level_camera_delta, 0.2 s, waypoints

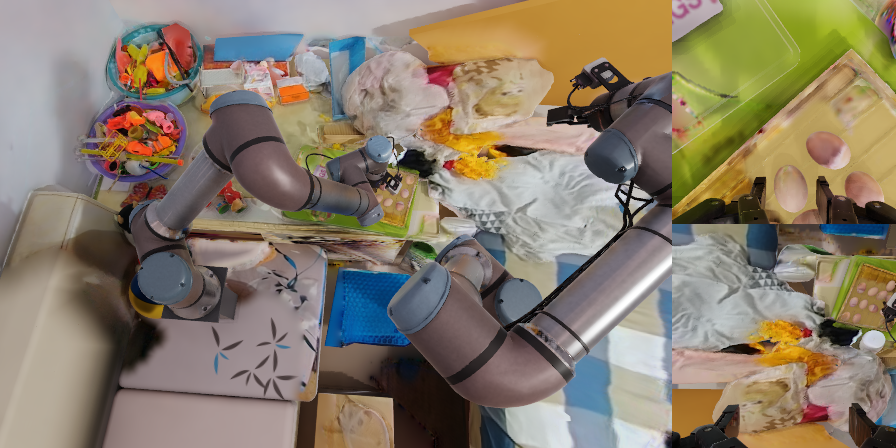R 520 697 494, -1 89 46, -100 -3 4, 88. L 130 1230 564, 0 100 0, 85 0 52, 44. Camera 1295, 1 94 34, 100 -1 0

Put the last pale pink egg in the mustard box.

R500500500500500500501 L486459498500500500508
